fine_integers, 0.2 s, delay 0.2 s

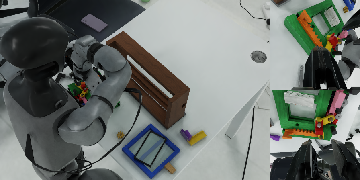R 188 119 89, 2 22 -97, -100 8 0, 32. L 216 172 58, 1 -78 -62, -70 -44 55, 0. Camera -168 -475 1054, 40 38 -84, 69 -72 0
18758,11938,8925,-20098,21821,2274,3186,21554,17237,5802,21062,-8642,4273,0

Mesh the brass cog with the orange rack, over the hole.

15822,9515,11923,-18037,24510,2367,4612,21549,17248,5807,21065,-8655,4268,0
